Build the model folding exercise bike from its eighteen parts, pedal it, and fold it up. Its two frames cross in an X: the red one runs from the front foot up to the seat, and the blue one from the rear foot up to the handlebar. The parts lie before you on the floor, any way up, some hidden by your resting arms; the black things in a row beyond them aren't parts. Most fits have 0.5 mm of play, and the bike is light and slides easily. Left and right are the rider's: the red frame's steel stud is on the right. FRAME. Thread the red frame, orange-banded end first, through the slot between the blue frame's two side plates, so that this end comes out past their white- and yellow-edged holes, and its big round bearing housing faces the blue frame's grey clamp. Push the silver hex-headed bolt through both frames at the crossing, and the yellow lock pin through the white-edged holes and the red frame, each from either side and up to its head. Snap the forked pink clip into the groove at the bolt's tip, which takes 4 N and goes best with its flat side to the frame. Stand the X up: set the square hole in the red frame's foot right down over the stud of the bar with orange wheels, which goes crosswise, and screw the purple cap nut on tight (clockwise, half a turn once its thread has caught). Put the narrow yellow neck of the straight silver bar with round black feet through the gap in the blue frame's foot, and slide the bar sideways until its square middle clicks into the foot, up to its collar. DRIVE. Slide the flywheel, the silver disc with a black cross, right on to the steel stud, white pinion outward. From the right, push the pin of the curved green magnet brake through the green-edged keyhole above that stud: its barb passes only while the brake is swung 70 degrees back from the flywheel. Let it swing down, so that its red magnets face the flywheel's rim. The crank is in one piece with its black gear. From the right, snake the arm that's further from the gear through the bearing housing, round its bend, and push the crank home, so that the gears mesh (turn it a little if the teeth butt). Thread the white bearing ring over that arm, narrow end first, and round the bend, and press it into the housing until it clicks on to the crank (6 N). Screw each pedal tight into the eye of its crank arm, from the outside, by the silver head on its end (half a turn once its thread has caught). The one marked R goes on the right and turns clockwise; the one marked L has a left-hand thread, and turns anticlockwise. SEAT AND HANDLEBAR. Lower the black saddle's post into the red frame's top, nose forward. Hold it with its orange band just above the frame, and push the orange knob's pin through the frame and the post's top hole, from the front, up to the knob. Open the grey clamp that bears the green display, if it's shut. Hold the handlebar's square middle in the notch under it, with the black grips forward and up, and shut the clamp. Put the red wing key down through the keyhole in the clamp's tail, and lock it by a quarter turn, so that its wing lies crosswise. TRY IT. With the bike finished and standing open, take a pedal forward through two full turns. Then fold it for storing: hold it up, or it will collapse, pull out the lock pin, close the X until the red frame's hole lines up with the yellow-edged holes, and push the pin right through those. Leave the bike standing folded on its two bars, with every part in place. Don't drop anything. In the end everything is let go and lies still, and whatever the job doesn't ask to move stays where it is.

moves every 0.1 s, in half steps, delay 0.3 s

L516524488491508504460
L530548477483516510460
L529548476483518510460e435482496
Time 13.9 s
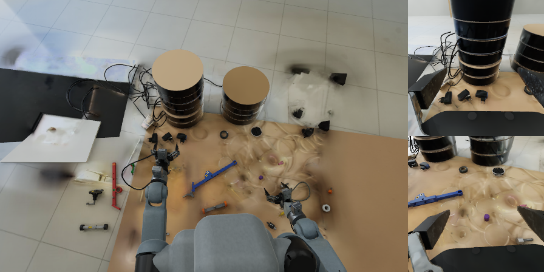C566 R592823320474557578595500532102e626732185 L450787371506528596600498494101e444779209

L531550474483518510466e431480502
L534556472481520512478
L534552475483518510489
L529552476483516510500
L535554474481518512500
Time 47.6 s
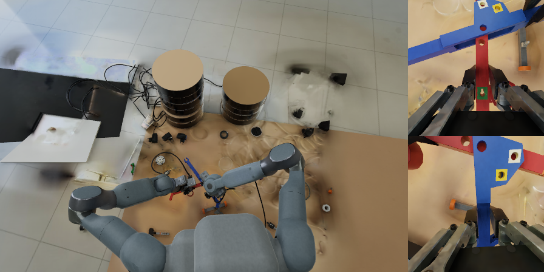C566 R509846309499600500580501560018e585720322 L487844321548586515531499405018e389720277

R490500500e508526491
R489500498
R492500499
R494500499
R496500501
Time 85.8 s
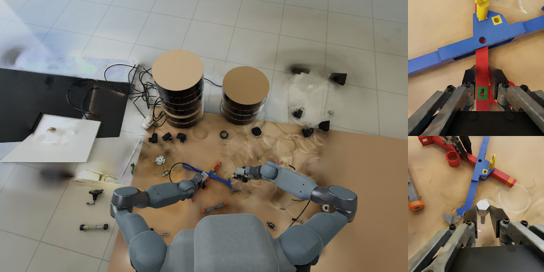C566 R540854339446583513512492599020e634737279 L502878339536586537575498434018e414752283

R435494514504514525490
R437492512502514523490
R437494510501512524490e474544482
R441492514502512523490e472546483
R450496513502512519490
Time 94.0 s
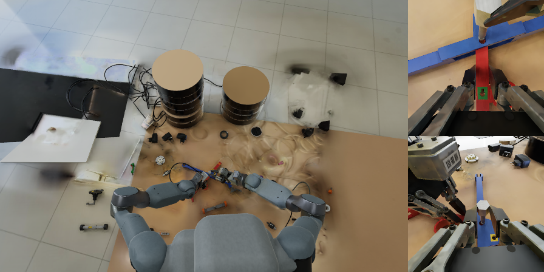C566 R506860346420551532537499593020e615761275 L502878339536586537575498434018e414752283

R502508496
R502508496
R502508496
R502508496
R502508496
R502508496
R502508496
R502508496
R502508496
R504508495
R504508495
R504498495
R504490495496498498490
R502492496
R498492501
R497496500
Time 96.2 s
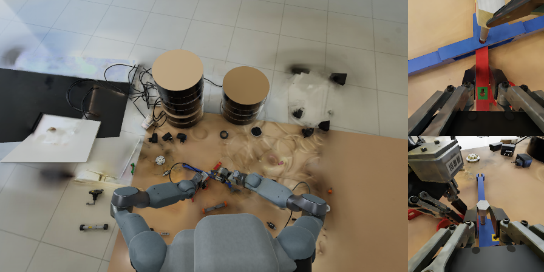C566 R506859346420552531536500593020e616760275 L502878339536586537575498434018e414752283

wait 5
R500502500503500500490
hold
hold
R502506499
R502506499
R500504500
hold
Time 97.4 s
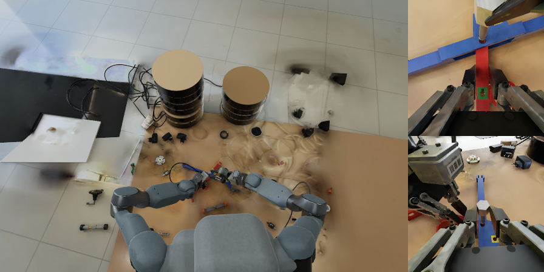C566 R506858346420552531536499593020e616760275 L502878339536586537575498434018e414752283

R499502498
hold
R498502497
R498502497
R497502500
hold
R498502501
R501500502
R503500500
R502500499
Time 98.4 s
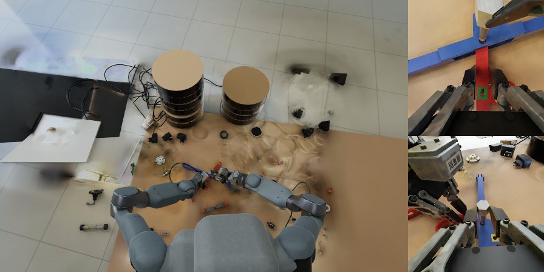C566 R506859346420552531536499593020e615761275 L502878339536586537575498434018e414752283

R500500497
R499502498
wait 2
R498502501
hold
R501500502
R502500499
R503500498
R500500497
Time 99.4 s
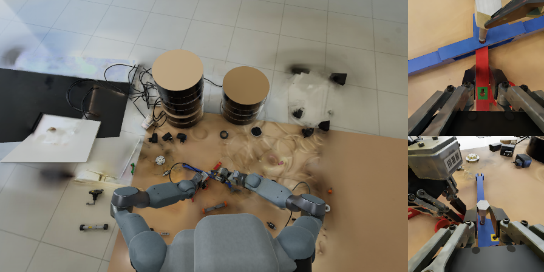C566 R506860346420552531536499593020e615761275 L502878339536586537575498434018e414752283

hold
hold
R500500500
R500502500
R500504500
R500506500
R500506500
R501504502
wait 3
R501502502
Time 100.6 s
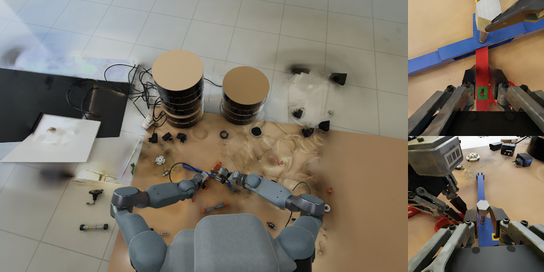C566 R506861346420552531536499593020e614761275 L502878339536586537575498434018e414752283

R501504502
R498506501500500497490
R498506501
R498504501
R500504503
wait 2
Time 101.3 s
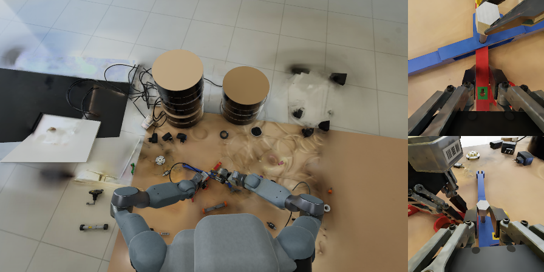C566 R505862346421552531536499593020e614762275 L502878339536586537575498434018e414752283

hold
hold
R500506500
R500514500
R500518500
R504524499
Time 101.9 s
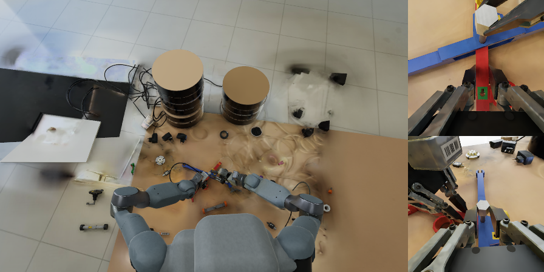C566 R505862346421552531536499593020e613762276 L502878339536586537575498434018e414752283

R508524497
R512530496
R514534495
R515536494496500495490 L503500498
R517534492496500495490 L505500496
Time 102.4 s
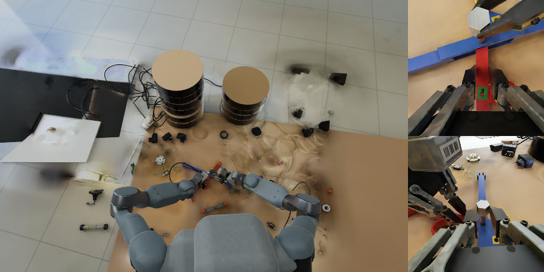C566 R503863347419550532535498594020e611763276 L502878339535586537575498434017e414752283

R518534491497502492490 L505500496
R518534491497504492490 L505500496
R518534491497502492490 L505500496
R520532490494502492490 L505500496
R520532490494502492490 L505500496
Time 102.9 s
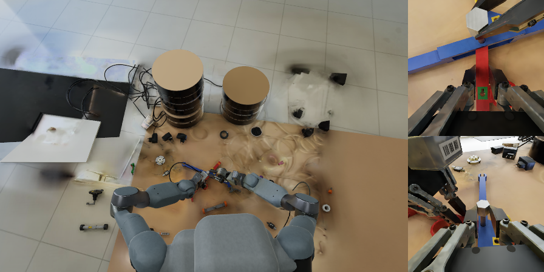C566 R503863347418548531534498594020e610764277 L501878339535586537575498434017e414752283

R520532490496502491490 L505500496
R520532490497502492490 L505500496
R520532490497502492490 L505500496
R520532490496502491490 L503500498
R520532490496502491490 L503500498
R520532490497502492490 L503500498
R520532490497502492490 L503500498
R520532490497502492490 L503500498
R520532490494502492490 L503500498
R520530490495502494490 L503500498
R518530491497502492490 L503500498
R518530491497502492490 L503500498
R518528491495502494490
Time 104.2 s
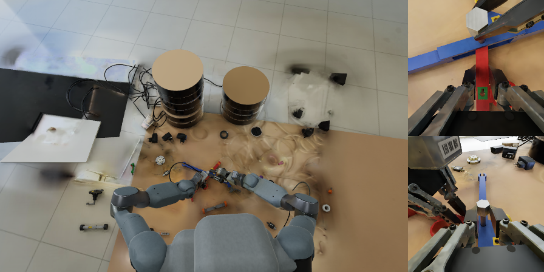C566 R503863347418548531535498594019e609764277 L501878339535586537575498434017e414752283

R520528490496502495490
R520526490496502495490
R520526490498502494490
R517526490496500495490
R517524490496500495490
R516524491496502495490
R517524492496502495490
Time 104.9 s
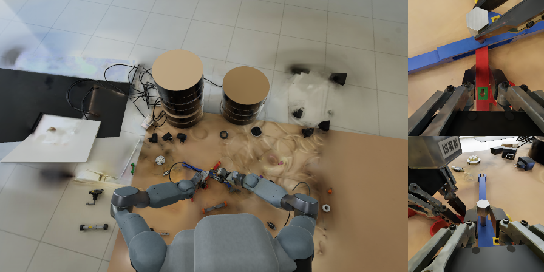C566 R503863347418547531535498594019e609764276 L501878339535586537575498434017e414752283

R517522492496500495490
R518522491496500495490
R518522491
R518520491
R517520490
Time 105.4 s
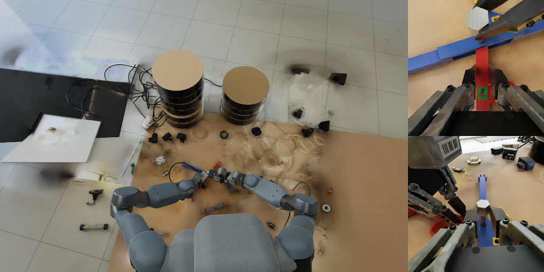C566 R503863347417547531534499594019e609764277 L501878339535586537575498434017e414752283

R516520491
R513518490498502497490
R514518492
R512518493
R514516495498500497490
R515516494
R515516494
R514514492499500498490
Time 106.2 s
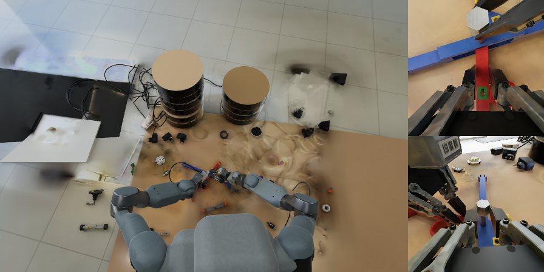C566 R503863347417546531534499594019e609764276 L502878339535586537575498434017e414752283

R514514492
R511514492
R508514494
R506512495
R508512497
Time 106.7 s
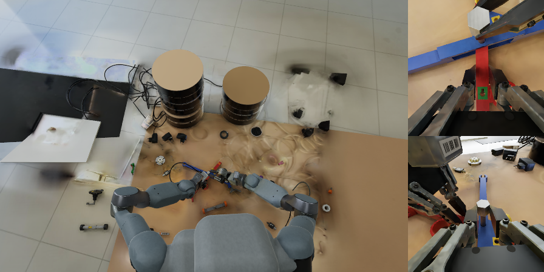C566 R503863347416546531534498594019e609764276 L502878339535586537575498434017e414752283

R509512498499500498490
R510510497
R513510498
R511510494
R510508493499500498490
R509508496
R508508497500500500490
